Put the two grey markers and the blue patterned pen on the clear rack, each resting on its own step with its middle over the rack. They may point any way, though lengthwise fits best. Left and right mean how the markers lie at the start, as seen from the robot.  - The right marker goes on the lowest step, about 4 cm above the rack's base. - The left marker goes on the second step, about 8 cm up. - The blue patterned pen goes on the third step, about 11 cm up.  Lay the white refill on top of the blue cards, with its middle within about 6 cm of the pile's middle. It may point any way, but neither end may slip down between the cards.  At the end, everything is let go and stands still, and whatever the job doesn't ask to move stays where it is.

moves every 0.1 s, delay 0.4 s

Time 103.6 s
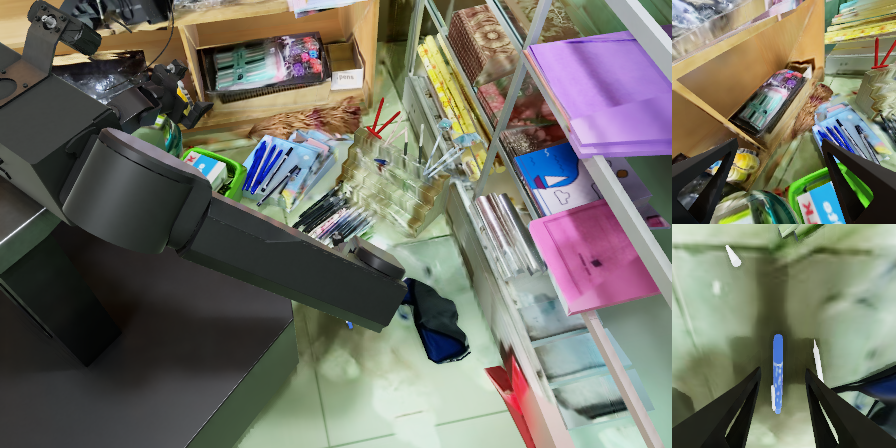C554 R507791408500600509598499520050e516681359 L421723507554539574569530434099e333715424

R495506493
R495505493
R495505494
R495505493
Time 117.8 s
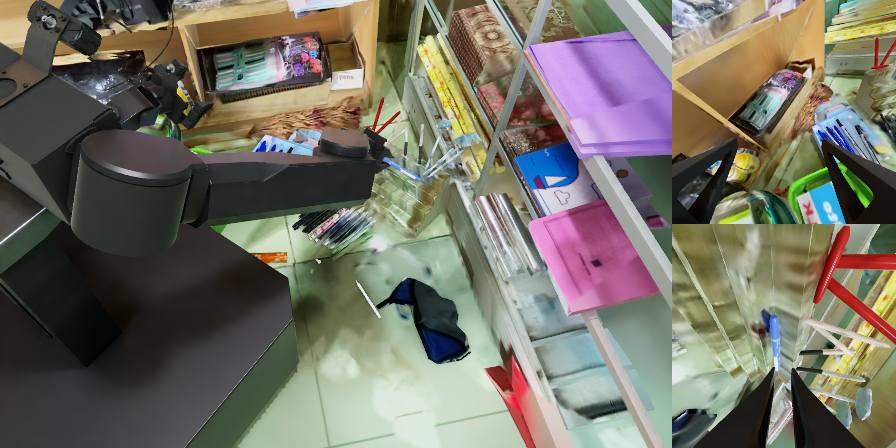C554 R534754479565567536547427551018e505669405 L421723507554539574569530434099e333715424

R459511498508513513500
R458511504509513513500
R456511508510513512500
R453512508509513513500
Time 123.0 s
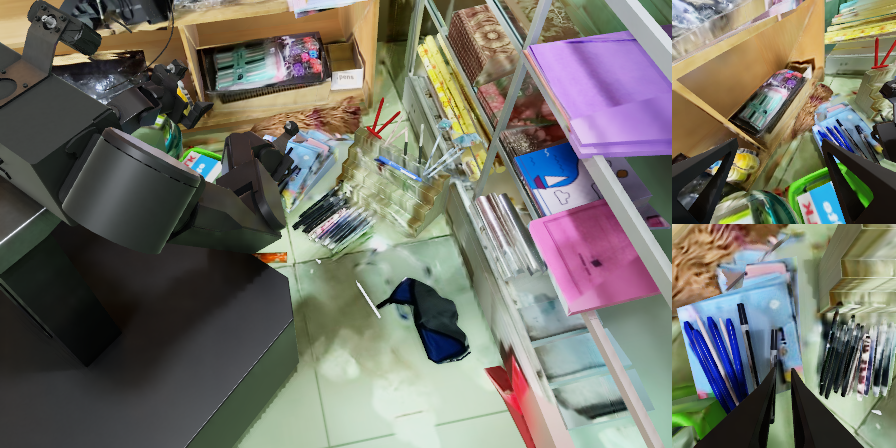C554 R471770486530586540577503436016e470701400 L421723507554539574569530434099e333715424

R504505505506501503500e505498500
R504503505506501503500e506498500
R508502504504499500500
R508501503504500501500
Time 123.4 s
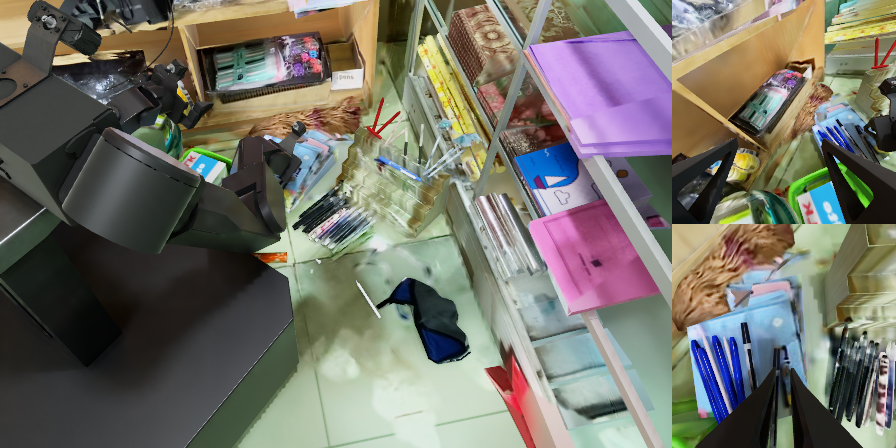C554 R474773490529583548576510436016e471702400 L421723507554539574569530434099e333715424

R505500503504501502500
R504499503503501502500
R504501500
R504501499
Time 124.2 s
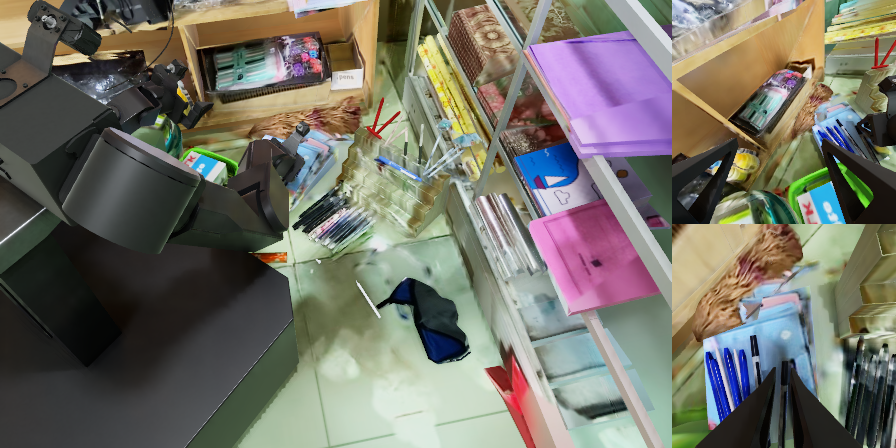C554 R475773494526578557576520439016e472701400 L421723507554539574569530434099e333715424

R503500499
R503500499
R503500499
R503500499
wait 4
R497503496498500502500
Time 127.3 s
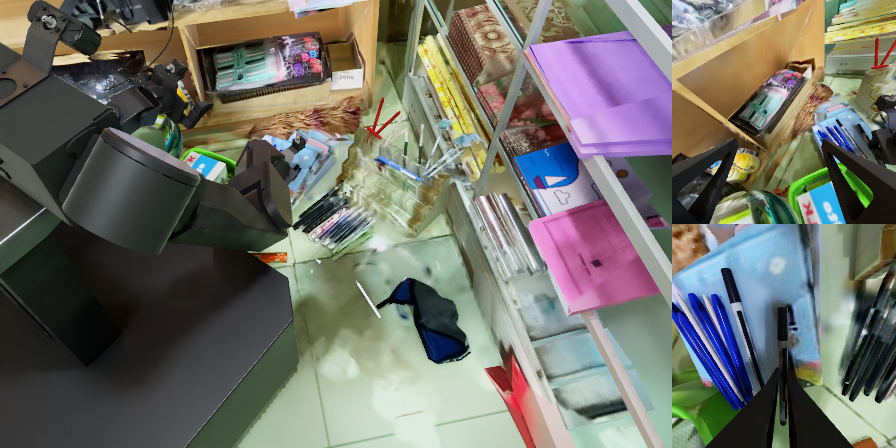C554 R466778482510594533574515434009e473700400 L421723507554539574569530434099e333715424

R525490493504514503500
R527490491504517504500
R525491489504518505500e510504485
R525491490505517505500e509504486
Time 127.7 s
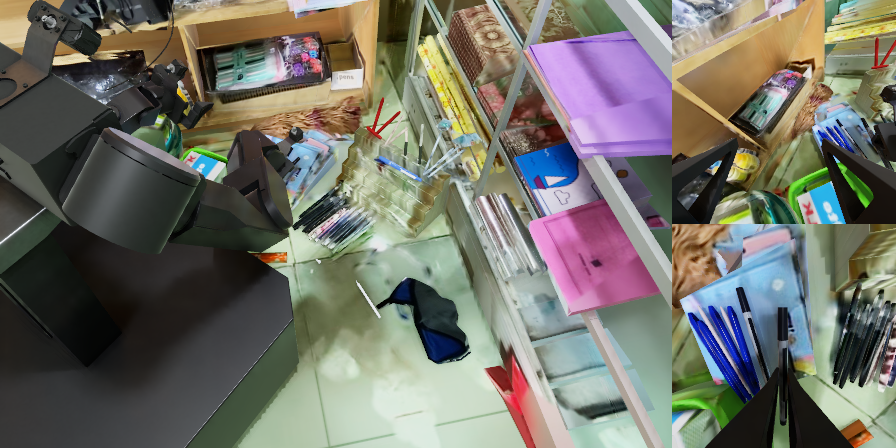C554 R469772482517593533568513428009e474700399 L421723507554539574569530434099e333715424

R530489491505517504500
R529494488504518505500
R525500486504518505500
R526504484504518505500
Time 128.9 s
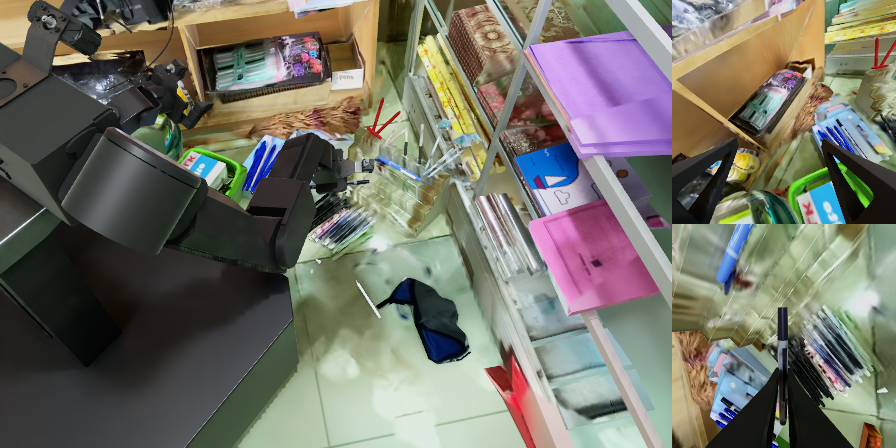C554 R508766468529590532494535407009e478706385 L421723507554539574569530434099e333715424

R511507497502510504500
R514505502503513503500
R511505501502511504500
R504506507502508505500e505493512
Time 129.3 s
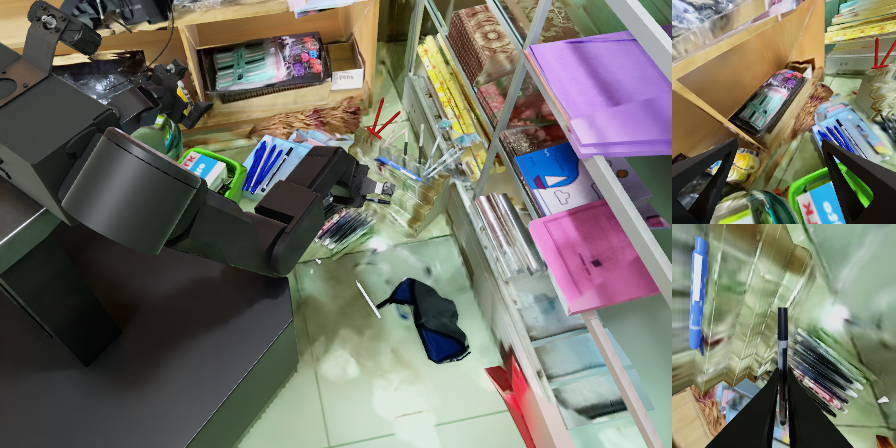C554 R519770461530591528471537412009e477707384 L421723507554539574569530434099e333715424

R501509508501508504500e505492513
R503508506500507503500
R501506507501505503500
R495506505500502503500
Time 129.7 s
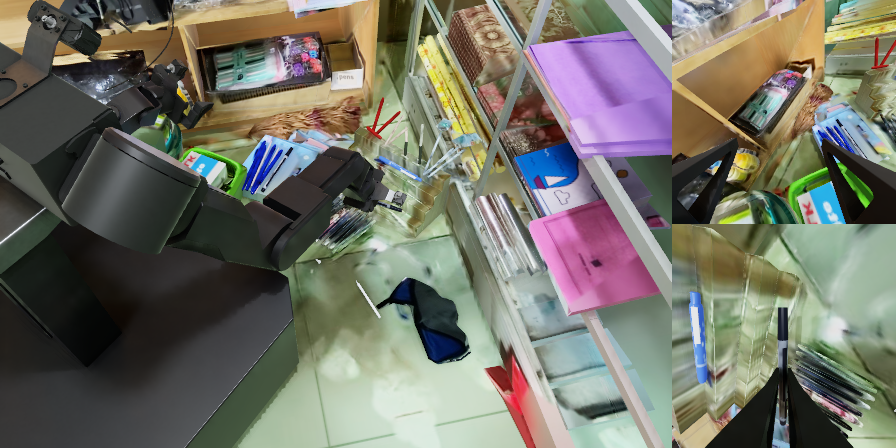C554 R525771461532591528456540420009e478705387 L421723507554539574569530434099e333715424

R492506506500502503500
R494506508500503502500
R495505511501503503500
R495504512501503503500
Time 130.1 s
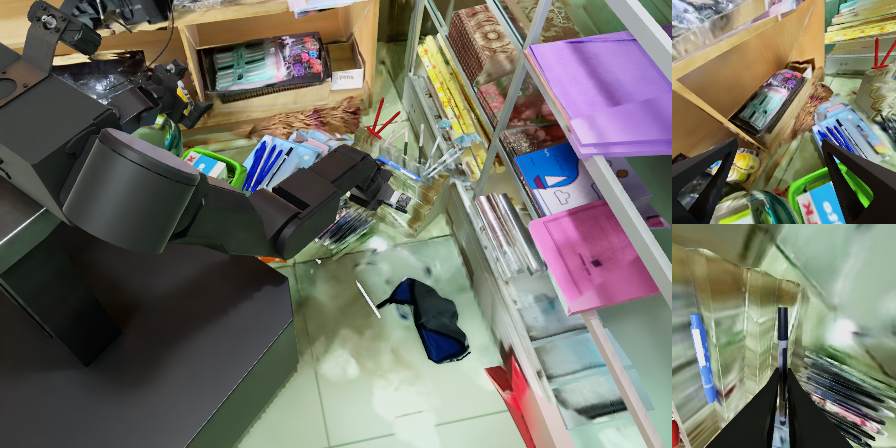C554 R530772462533591526450540424009e480703390 L421723507554539574569530434099e333715424

R494504508
R490505505
R490505503
R490503504
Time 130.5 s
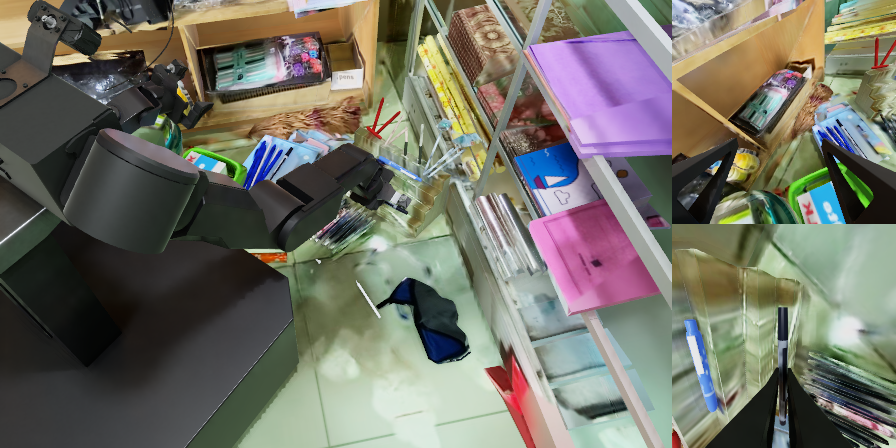C554 R531773464534591525445541427009e481701392 L421723507554539574569530434099e333715424

R491502505
R491502505
R491502504
R491502505
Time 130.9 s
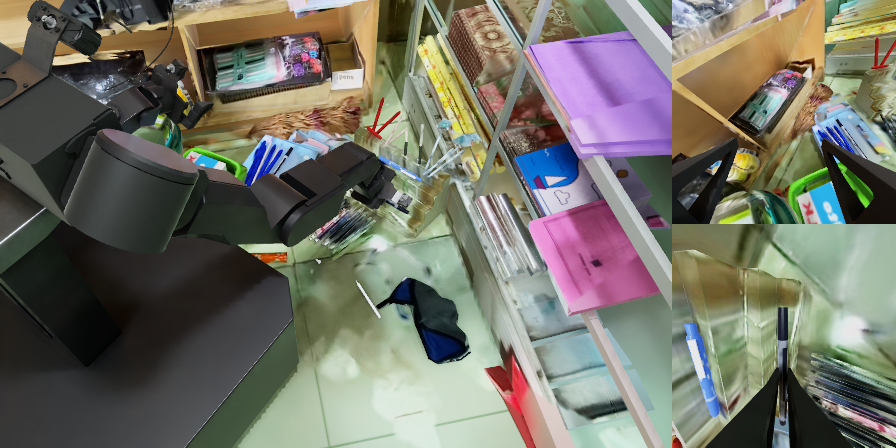C554 R531774464533591524444540427009e482699394 L421723507554539574569530434099e333715424

R491502505
R491502504
R491502504
R491502505
R491502505
R491502505
R491502504
R491502504
R491502505
R492502505
R491502504
R491502504
R492501505
R492502505
R492502505
R492502504
R492501505
R492501505
R496507503502500499500
R499513503504500497500
R495515498
R493517497501500500500
R497514502504501497500
R495513499502500498500
R493513499502500499500
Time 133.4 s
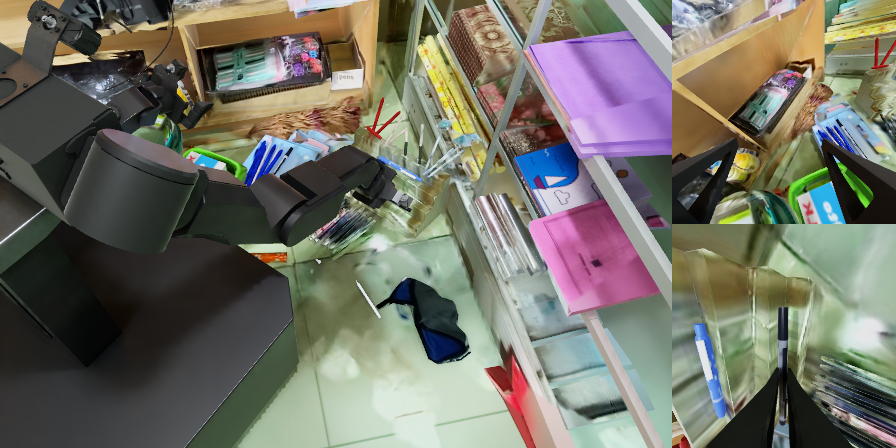C554 R532776466537588529445546430009e482700394 L421723507554539574569530434099e333715424

R495511502504500497500
R493513498
R491513497500500501500
R494509499502500499500
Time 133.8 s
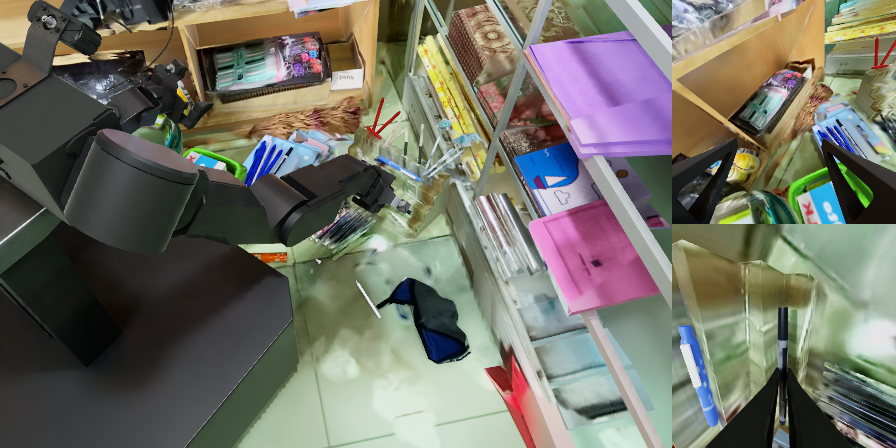C554 R534778468542585533447552433009e482700394 L421723507554539574569530434099e333715424

R496505501502500499500
R496503501501500499500
R495505499
R494505499
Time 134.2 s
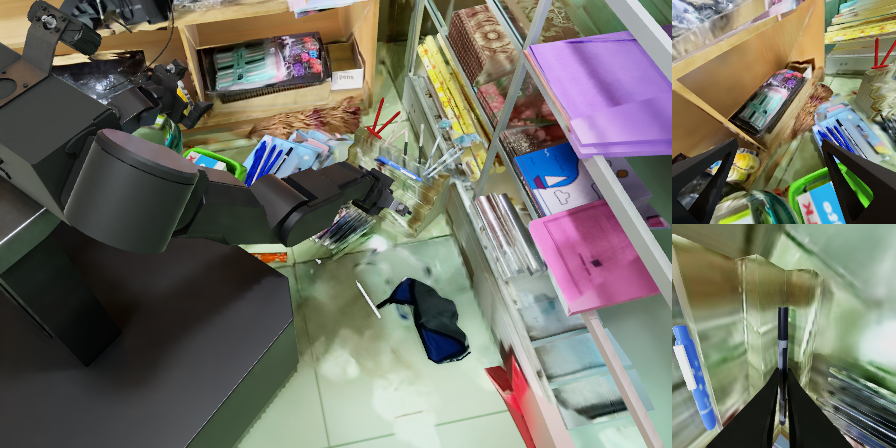C554 R535779469546580538449559437009e482700394 L421723507554539574569530434099e333715424

R494505499
R493505499
R493505499
R494505499
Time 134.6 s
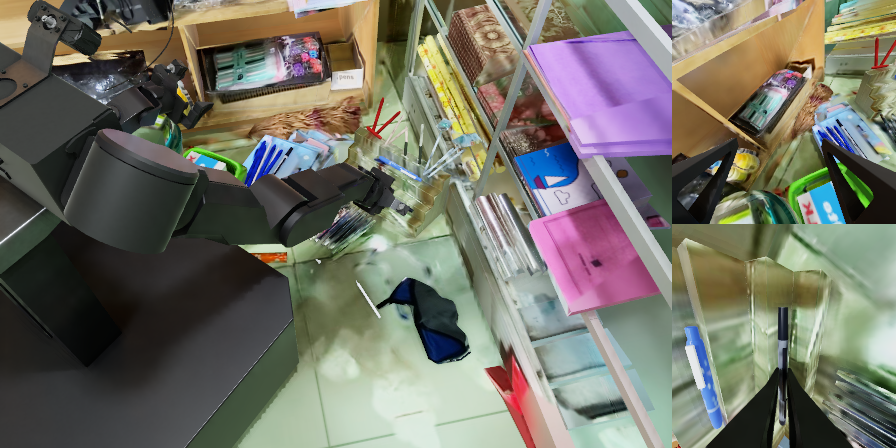C554 R535779470547579539450560438009e482700394 L421723507554539574569530434099e333715424

R494505499
R494505499
R493505499
R493505499
R495505499
R495505499
R495505498
R495503500
R496502500
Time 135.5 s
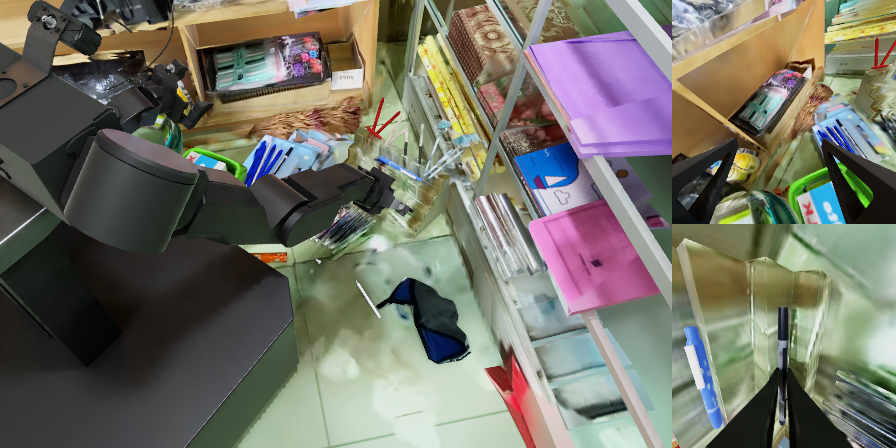C554 R535779470547579539450561438009e482700394 L421723507554539574569530434099e333715424

R497502500
R497501501
R496501501
R496501501
R497501501
R496502500
R497502500
R496502501
R496502500
R497501500
R497501501500499501507
R496502500500499501507
R497502500500500500505
R497502500
R496502500
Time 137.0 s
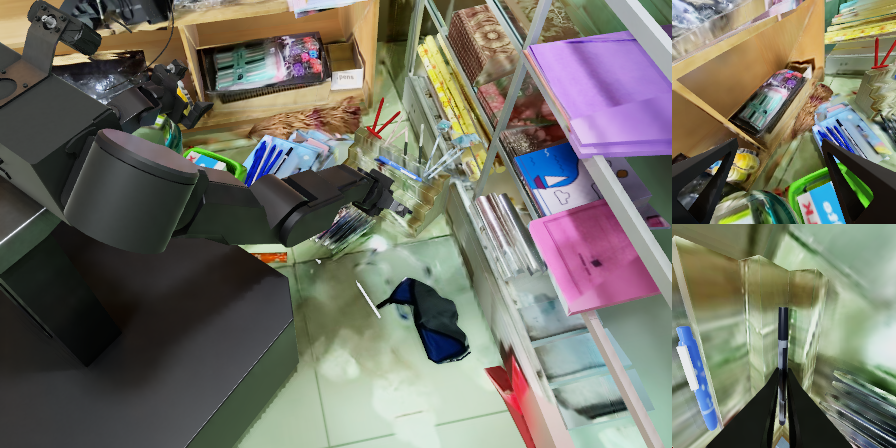C554 R535780469547579539450560438010e482700394 L421723507554539574569530434099e333715424

R497501501
R500495502
R504487504
R503481506499500503500
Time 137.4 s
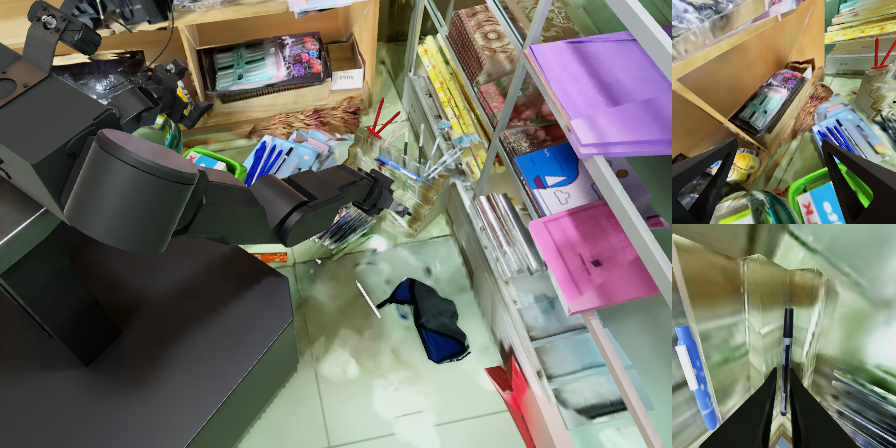C554 R535780469547580539450560438014e482700394 L421723507554539574569530434099e333715424

R501478505497499505500
R496480501495499507500
R492482497494499508500
R491484496496496503500
R493485496499493497500
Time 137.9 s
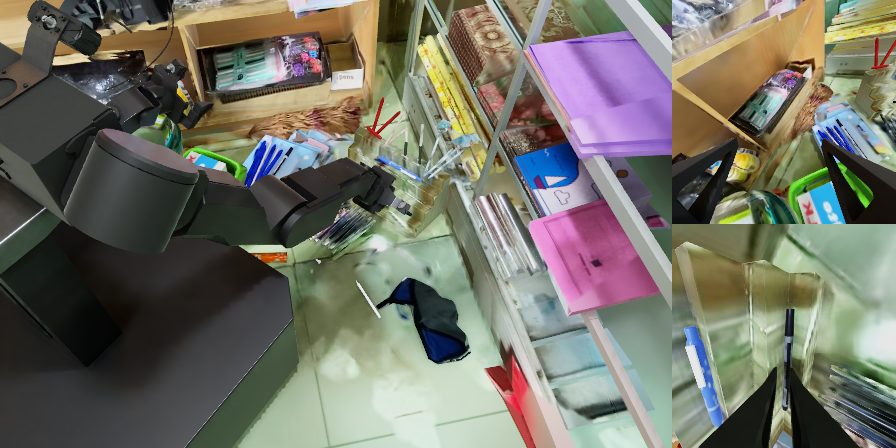C554 R534777468542584535447554435014e482700393 L421723507554539574569530434099e333715424

R484489491497488494500
R477492486494486493500
R474487492495484491500
R473481499495482490500e497510479
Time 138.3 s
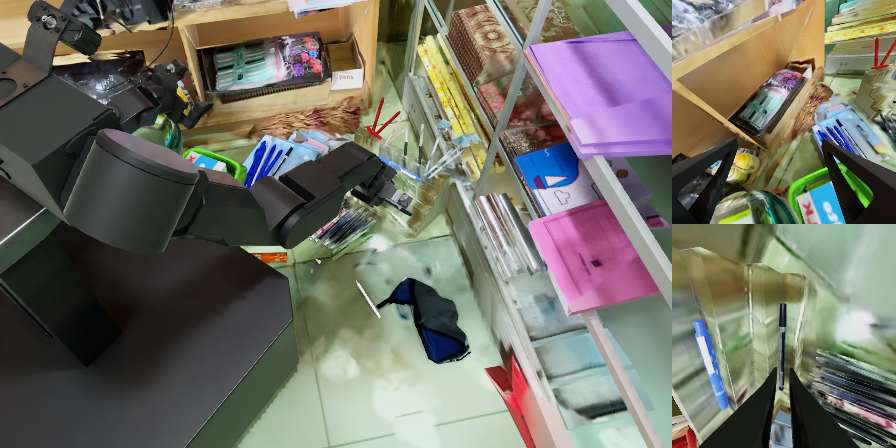C554 R531771466533590530445544429014e480702391 L421723507554539574569530434099e333715424

R470479505495482490500e501505486
R468480508496482491500
R477487507498488494500
R476489505497488494500
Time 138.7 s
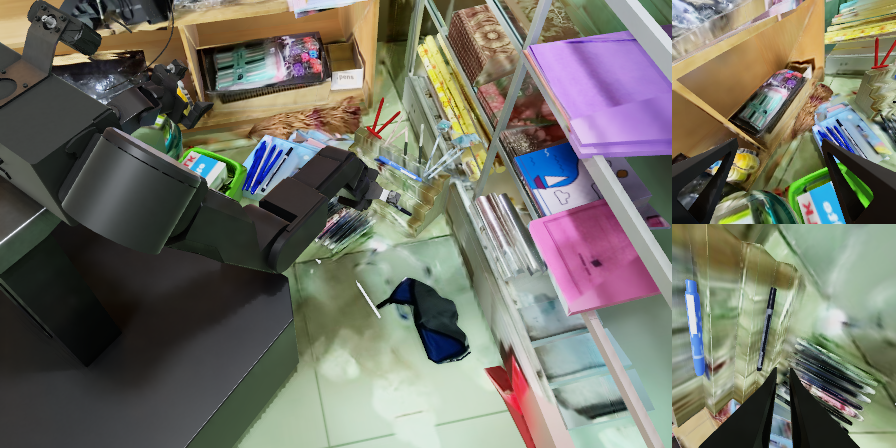C554 R519769461534590527465538414014e476707384 L421723507554539574569530434099e333715424

R471489503494486493500
R474491505497488495500
R473491505497488495500
R469489503494485493500
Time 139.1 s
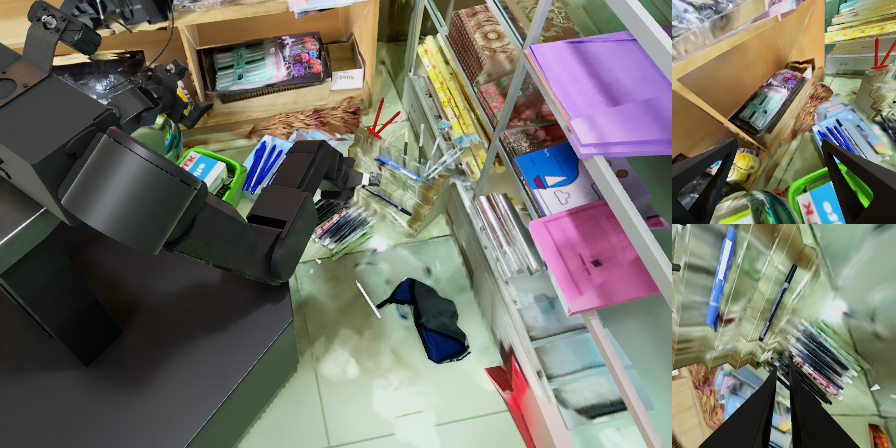C554 R510764462537589528485535408014e477708381 L421723507554539574569530434099e333715424

R474491505497488495500
R474489507497488495500
R471487504495485494500
R475488507497487495500
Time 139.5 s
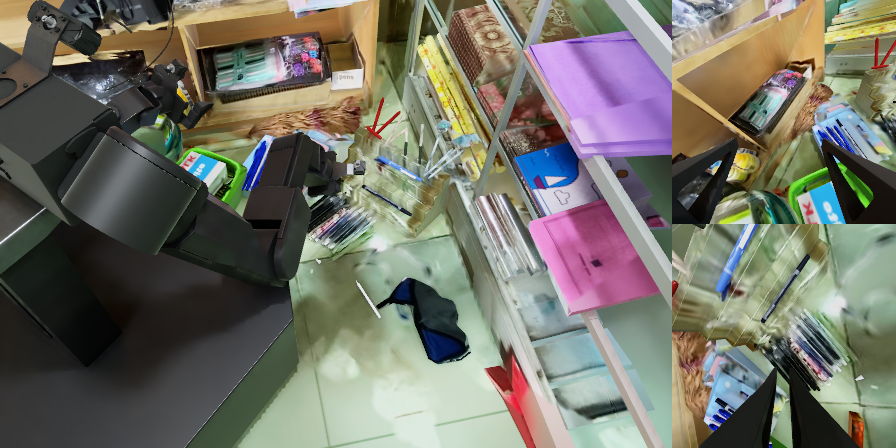C554 R501761463538588527501529404014e477708382 L421723507554539574569530434099e333715424

R478484510498488493500
R474483508496486492500
R475487509498488495500
R477488510498487495500
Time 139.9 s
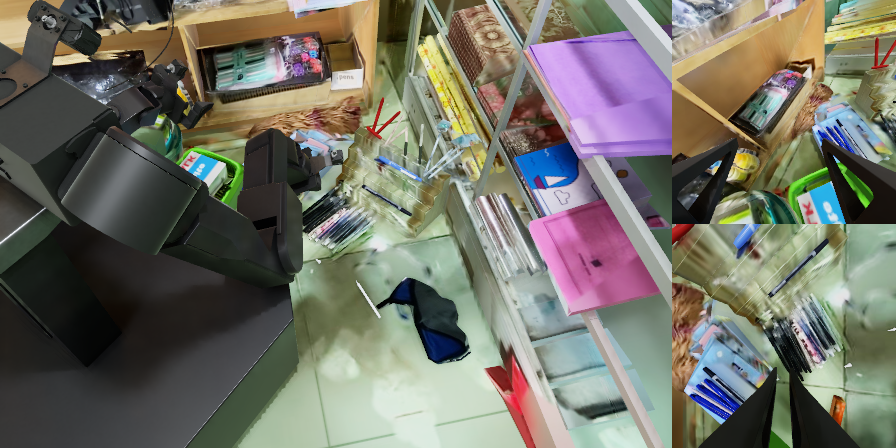C554 R488758464538588528521521405014e479706384 L421723507554539574569530434099e333715424

R474490510495484493500
R472492520495481491511
R476497525495481492511
R481507530493482492519
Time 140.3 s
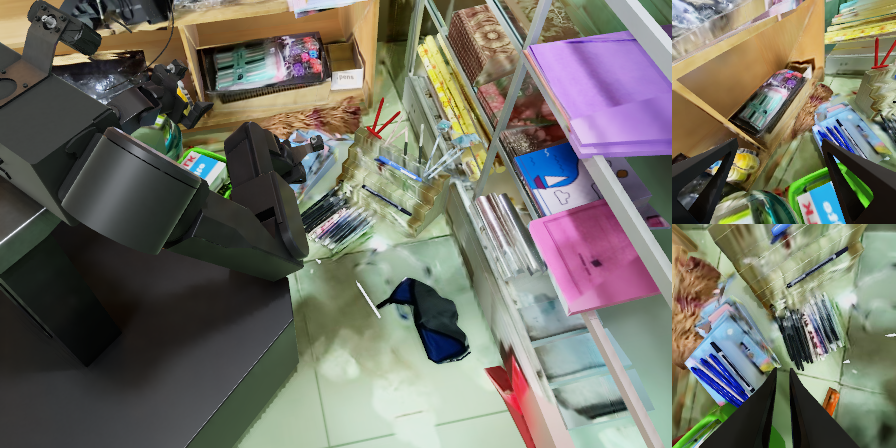C554 R481755465539588527536513407014e481702390 L421723507554539574569530434099e333715424

R487515532492483491514e484482537
R495511519495491493508e486491522
R496513515495492494514
R495515520494488494513
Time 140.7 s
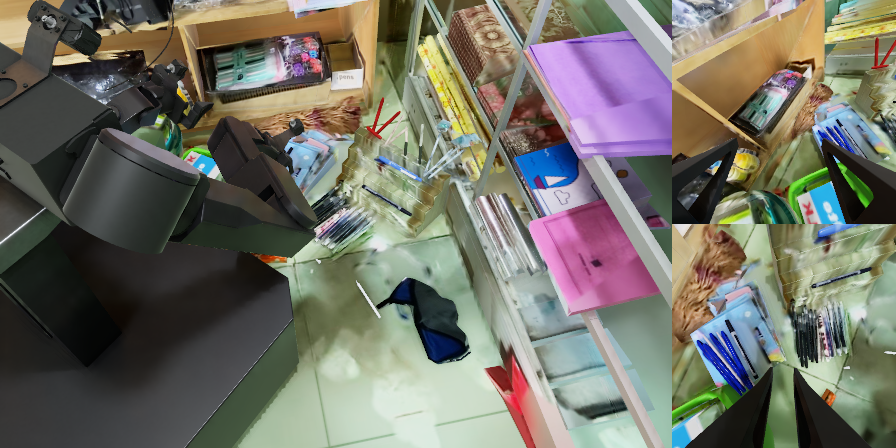C554 R472754475540586532560502420029e482696400 L421723507554539574569530434099e333715424

R498509521495490493508
R495505520496492494514
R497508514496493495514
R498508512496494495508
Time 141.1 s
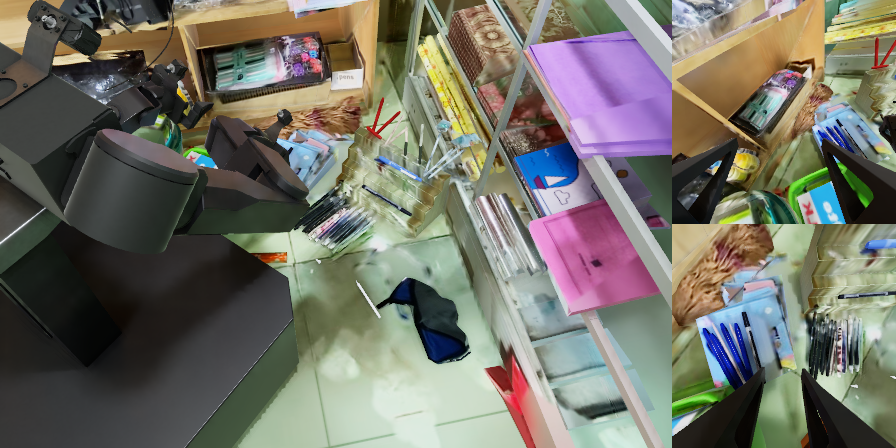C554 R469759482541585533570493429044e479691408 L421723507554539574569530434099e333715424

R498505511497495496500
R499502509498496497500
R499501508499497497505
R499501508499496497505
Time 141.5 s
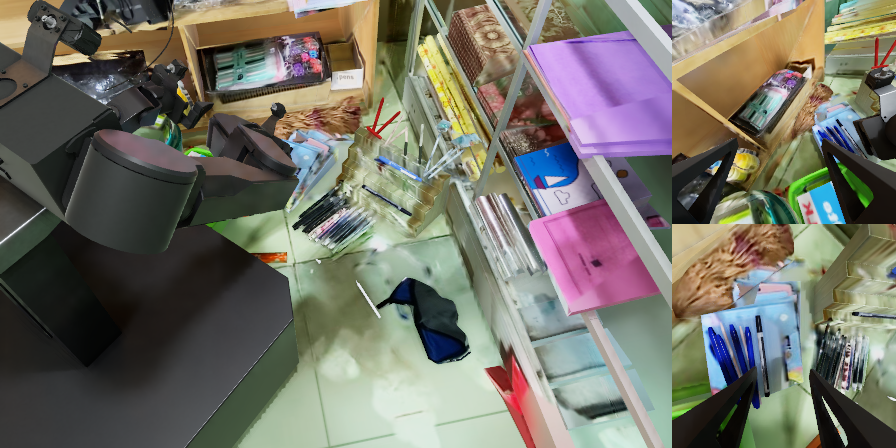C554 R467763489542585533578485440060e473686417 L421723507554539574569530434099e333715424

R496502509498496497500
R496501510499496497500
R496500509499497497500
R499499505499498498500
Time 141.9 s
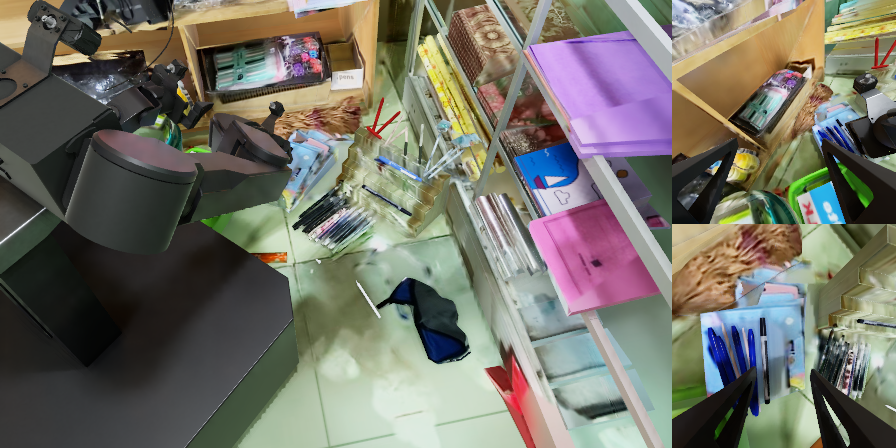C554 R468764492542585533580482443062e470685419 L421723507554539574569530434099e333715424

R500498503
R500497503
R499498503
R499498503
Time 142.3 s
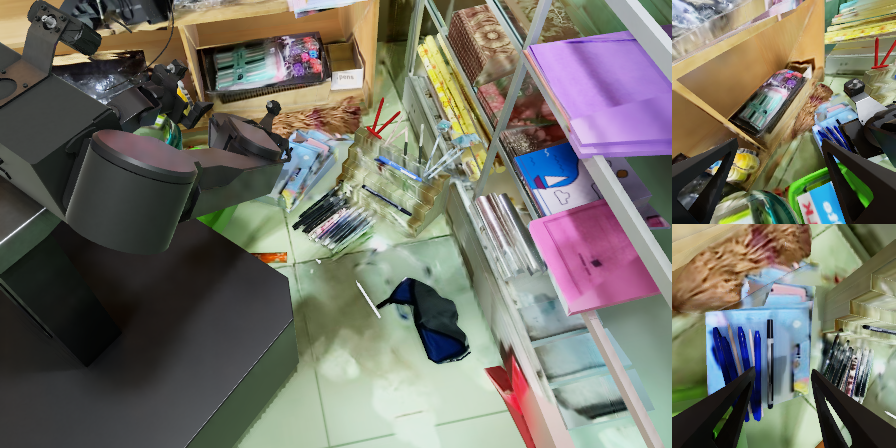C554 R466766494542585533582480447064e466684422 L421723507554539574569530434099e333715424

R499498503
R498497503
R498497503
R497497503
R497497503
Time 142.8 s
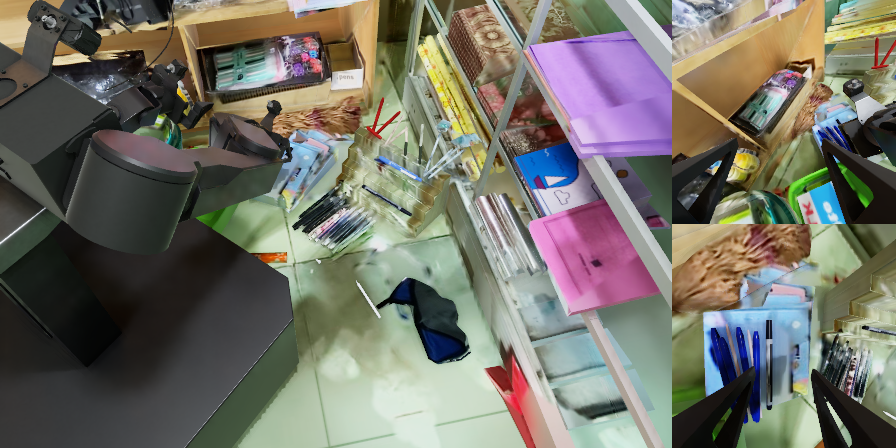C554 R467766494542585532582479447064e466683422 L421723507554539574569530434099e333715424

R497497503
R497497503
R497497503
R497497503
R497497503
R497497503
R497497503
R497498502
R497499502
R497499502
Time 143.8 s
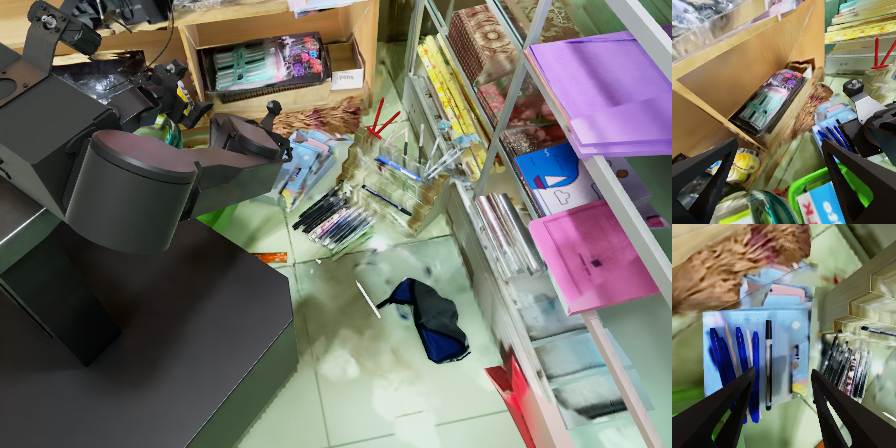C554 R467766494543584532582479447064e466683422 L421723507554539574569530434099e333715424

R497499501
hold
hold
hold
R510507507503500504460
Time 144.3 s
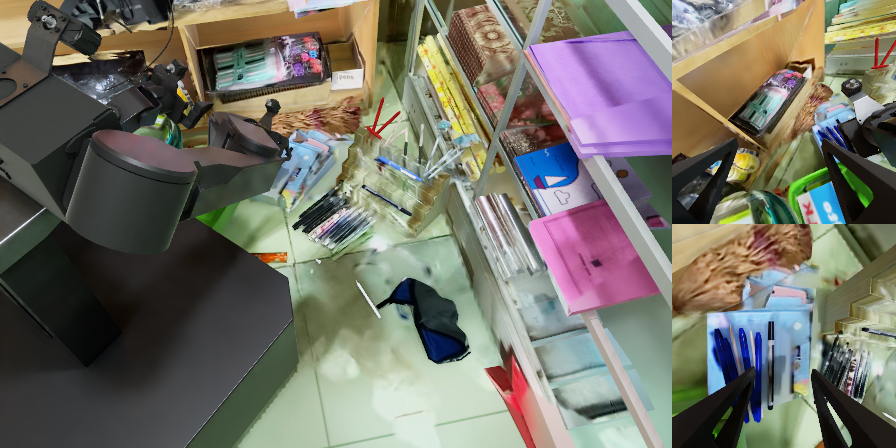C554 R466765495542584533582479447064e466683422 L421723507554539574569530434099e333715424

R519512512506500508460
R525511503502504505467
R522509502502504504487
R515509506506502507500
R514510506506502507500
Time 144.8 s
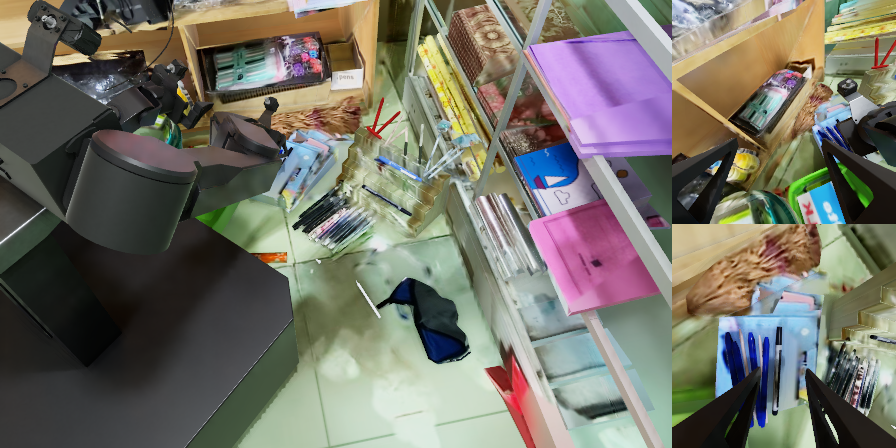C554 R466766498538584538585484450040e466683422 L421723507554539574569530434099e333715424

R515511504505502507500
R515510498502503504500
R511506500504503504500
R505504505506501506500
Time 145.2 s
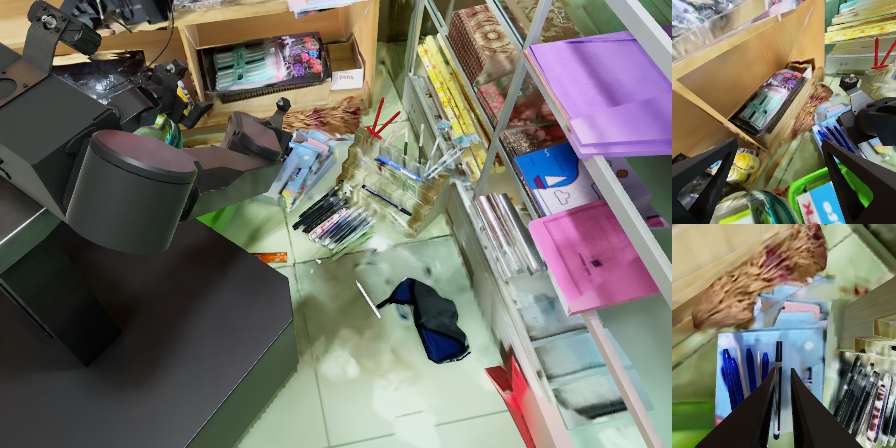C554 R469768503530584546587496450017e467683422 L421723507554539574569530434099e333715424

R508506502505502506500
R511507498503503504500
R507505498502502503500
R504503500502501503500
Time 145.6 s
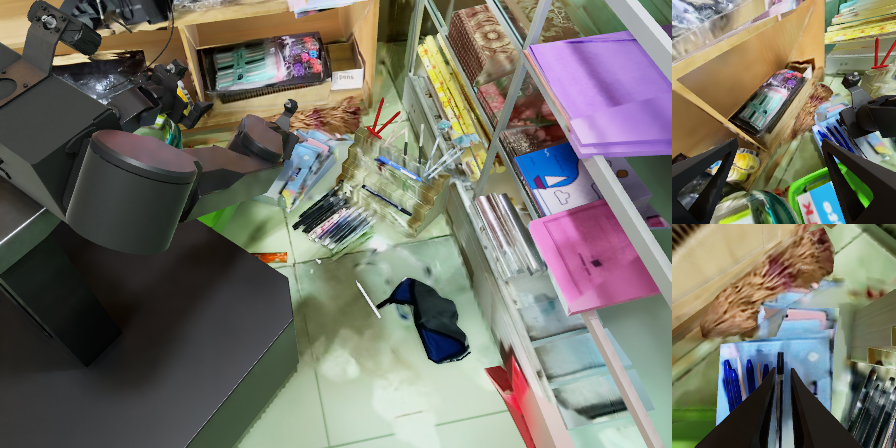C554 R471770506523582553587507451017e467683422 L421723507554539574569530434099e333715424

R502502501502501504500
R505502498501502503500
R505502497
R505502497
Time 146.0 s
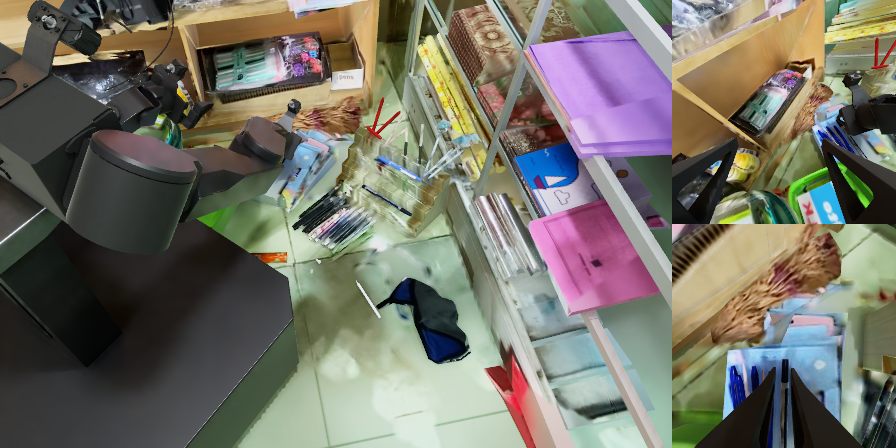C554 R470770508518579558587515453017e468683421 L421723507554539574569530434099e333715424

R505503497
R505503497
R505502497
R503502498
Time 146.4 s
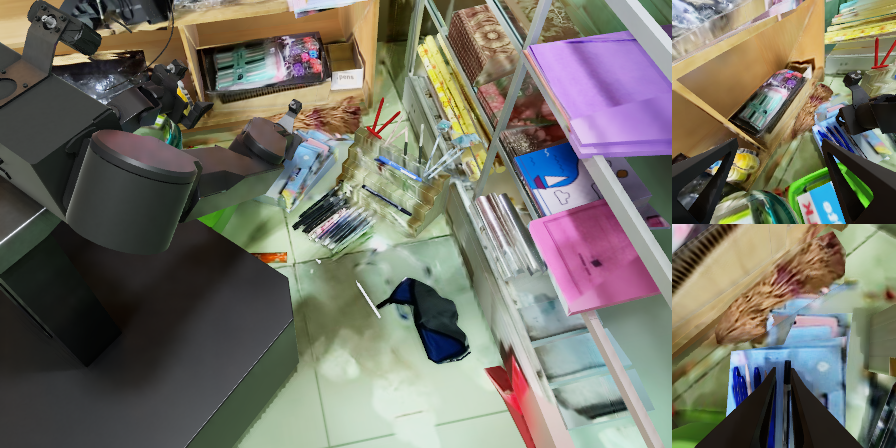C554 R471770508517579559587517453017e468683421 L421723507554539574569530434099e333715424

R504502498
R504502497
R504502497
R504502498
R505503497
R504502497
R504502497
R504502498
R505503497
R504502497
R504502497
R504502498
R505503497
R504502497
R504502497
R504502498
R505503497
R504502497
R504502497
R505504497500502502500
R508507495500502503500
R509507494500502503500
R509508494500503503500
R510509493500503503500
R511509492499503502500
R506506494
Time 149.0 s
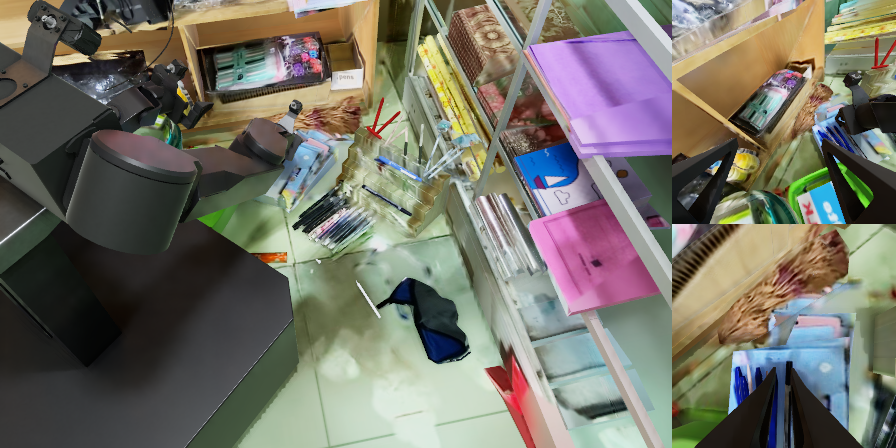C554 R470771509514579560586520454017e468684421 L421723507554539574569530434099e333715424

R504504495
R504504495
R504504496
R505504495
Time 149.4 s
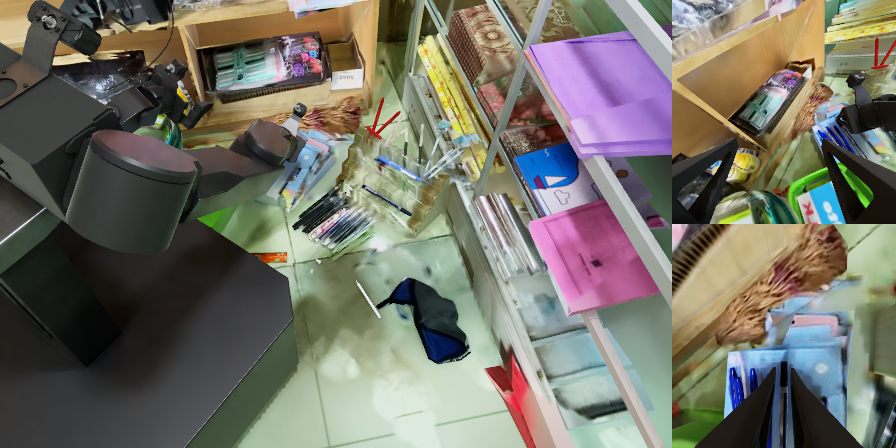C554 R472772508513578561586522453017e468684421 L421723507554539574569530434099e333715424

R504504496
R504503496
R504504495
R504504496
R505504496
R504504496
R503504495
R504504495
R503503496
R504504496
R504504496
R504504496
R503503496
R503504496
R503503496
R504504496
R503504496
R503504496
R503503496
R499503495497500501500
R495503495495497502500
R492507489491496504500
R491511483487497506500
R490510481487497507500
R492510480487497506500
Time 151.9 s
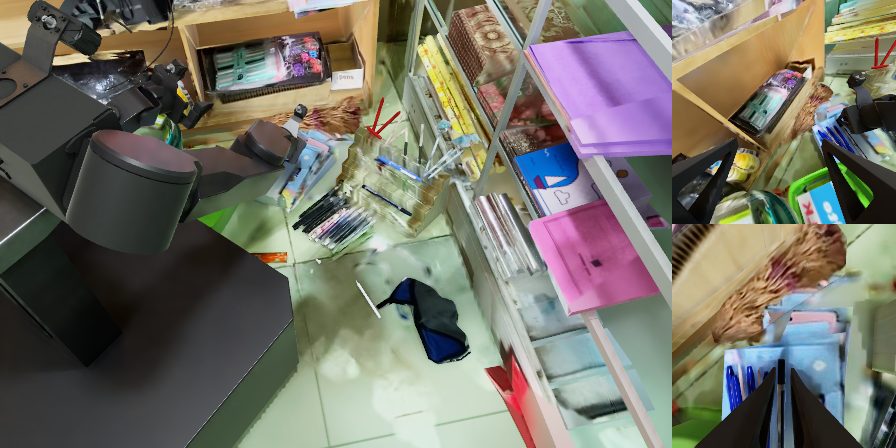C554 R472773507512581558585521453017e468684421 L421723507554539574569530434099e333715424

R494507485491498505500
R498505489494499503500
R501503493496500502500
R503501497
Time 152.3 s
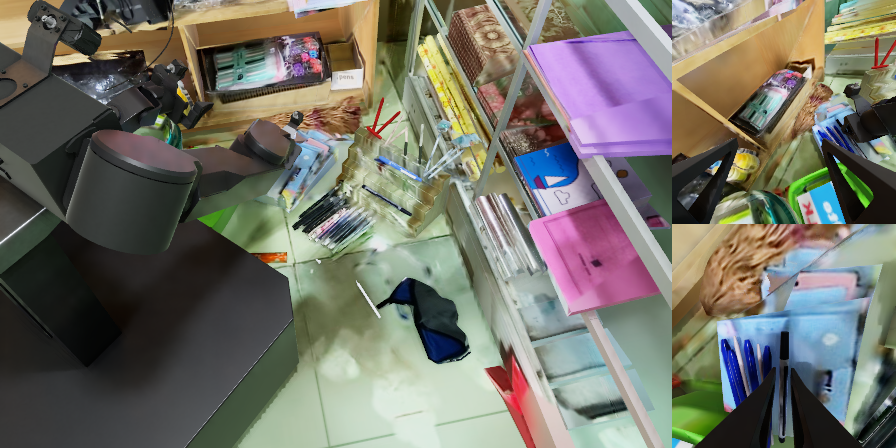C554 R465778499500592540586520454017e468683421 L421723507554539574569530434099e333715424

R503501498500501500490
R503500499500501500490
R503501499
R503501499
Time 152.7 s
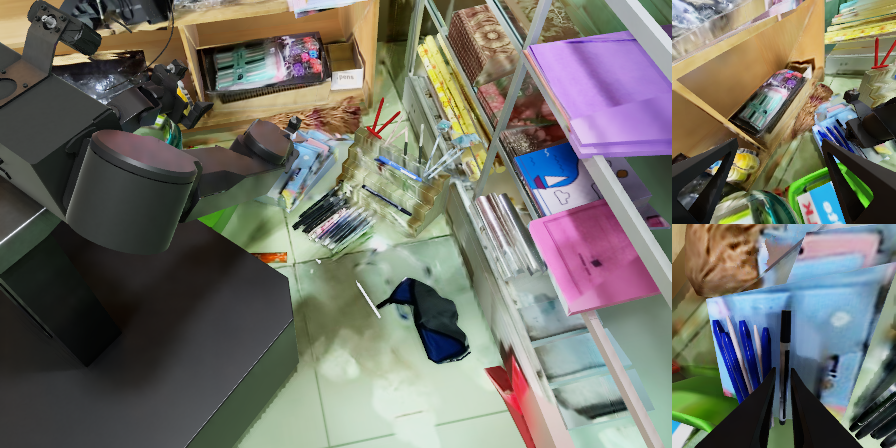C554 R464779496496594534587520454017e468683421 L421723507554539574569530434099e333715424

R503501499
R503500499
R497493502500500496500
R490486506500499492500
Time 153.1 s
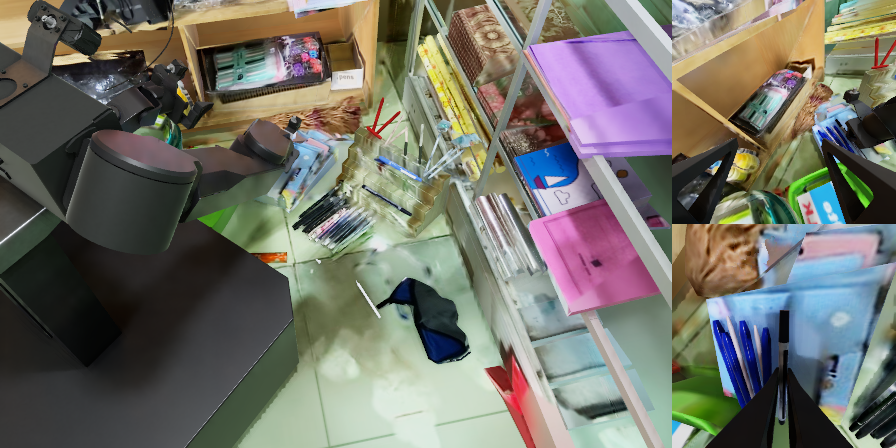C554 R464779496497594535587520454009e468683421 L421723507554539574569530434099e333715424

R488484506500498491500
R494486502500501491500
R499487500499502490500
R499488499499501490500
R503491497501504495500
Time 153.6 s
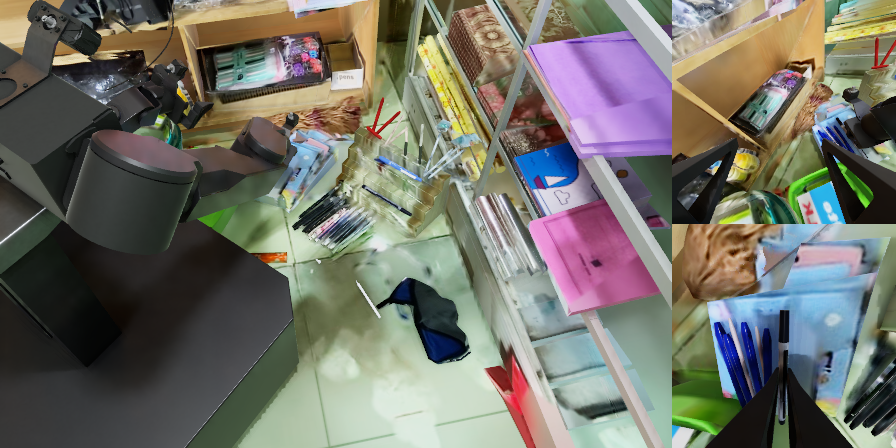C554 R464776496507594532587510452009e469683421 L421723507554539574569530434099e333715424

R502493496503506501500
R511495490503510504500
R521499482503514505500
R523500478504517506500
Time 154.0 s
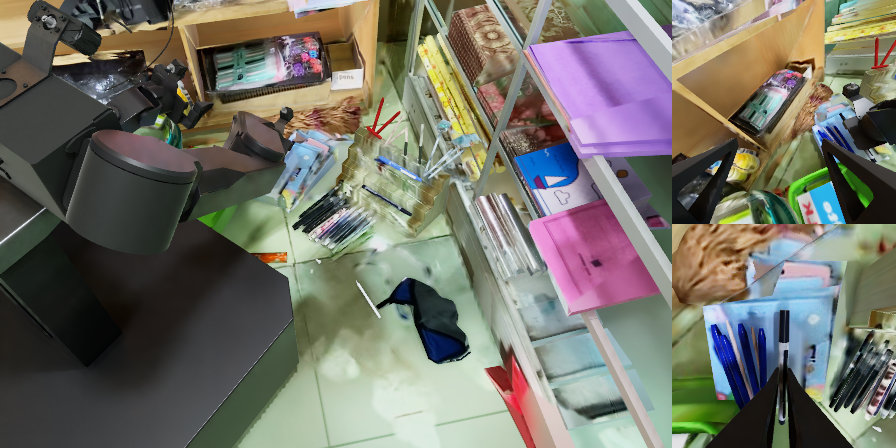C554 R466771495522593530585497447009e470684421 L421723507554539574569530434099e333715424

R519499477504517507500
R517496479505517507500
R519495481506518506500
R521496482506518507500
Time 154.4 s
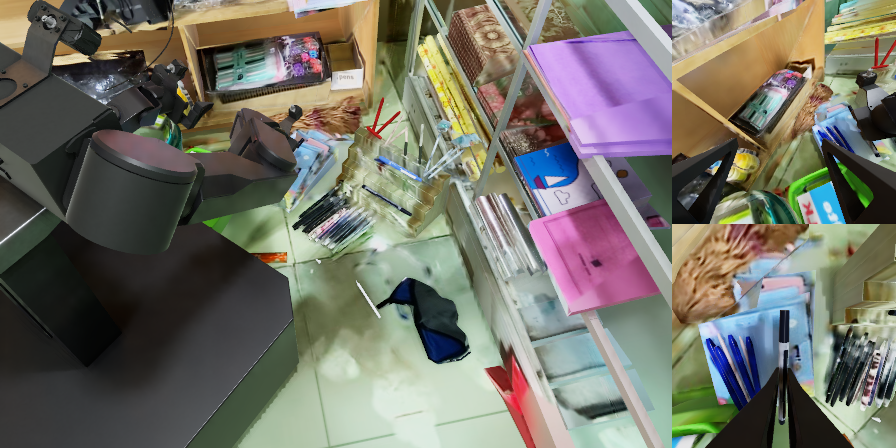C554 R474768491526592531574502433009e476686415 L421723507554539574569530434099e333715424

R522498481505518507500
R526498483505519506500
R527498485505519506500
R528499485505519506500
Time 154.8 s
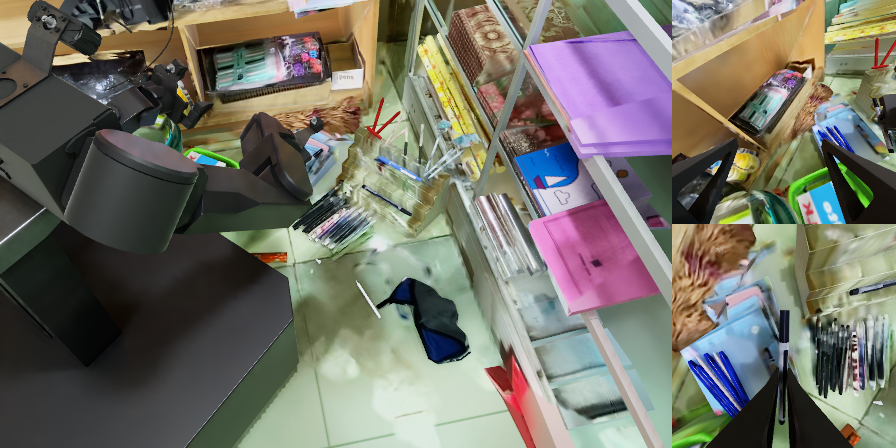C554 R481766485527591531557510419009e482691407 L421723507554539574569530434099e333715424

R529500485505519506500
R531501484504519506500
R531500484504519505500
R532500484505519505500
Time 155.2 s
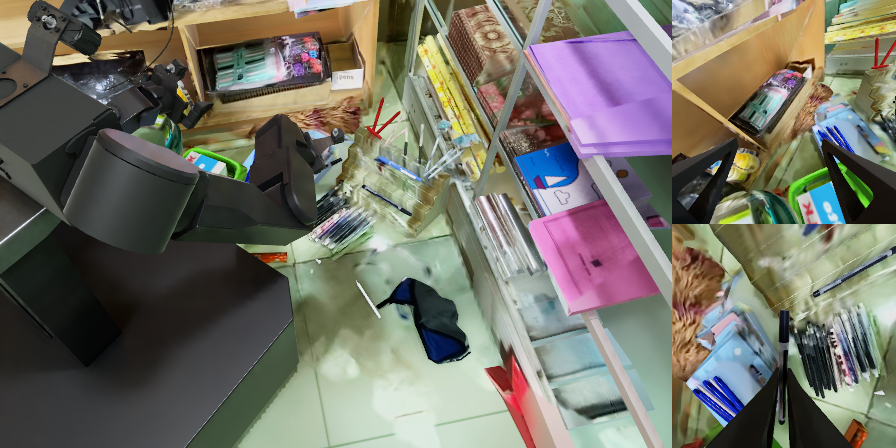C554 R491764480530590531534520408009e484695399 L421723507554539574569530434099e333715424

R531502482504520506500
R532503481504520506500
R531503483504519506500
R531504482504520505500
